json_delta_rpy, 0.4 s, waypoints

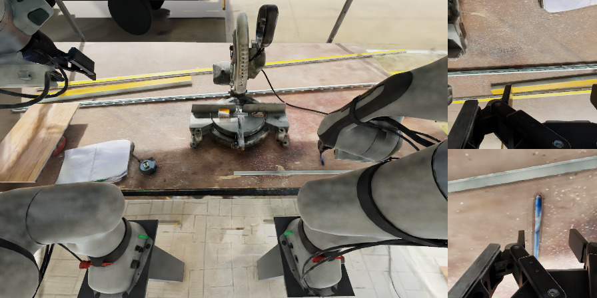R 313 -459 73, 22 -3 -98, 14 99 1, 54. L 346 363 403, 49 1 -87, -2 100 0, 88. Camera -124 -26 705, 59 -1 -81, -2 -100 -1

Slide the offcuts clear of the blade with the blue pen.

{"right": {"position": {"x": 3.6, "y": -6.7, "z": -32.5}, "rotation": {"roll": -0.3, "pitch": -0.1, "yaw": 0.3}, "grip": 0.61}}
